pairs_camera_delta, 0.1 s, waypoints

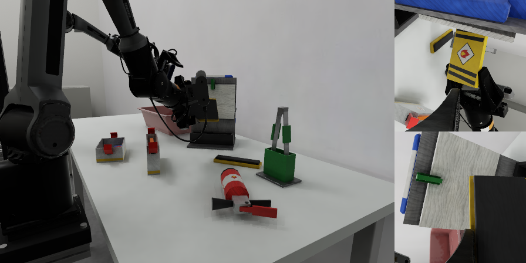R -11 -68 759, 41 14 90, 11 97 -20, 72. L -79 -169 853, 69 49 -54, 38 -87 -31, 94. Camera 243, 0 -97 -22

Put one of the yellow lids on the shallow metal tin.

R: position x=-41 y=-53 z=+11 rotation rx=+18.4 ry=+2.7 rz=+16.7 grip=-41 | L: position x=+0 y=+1 z=-1 rotation rx=+0.2 ry=+0.4 rz=+0.0 grip=+1
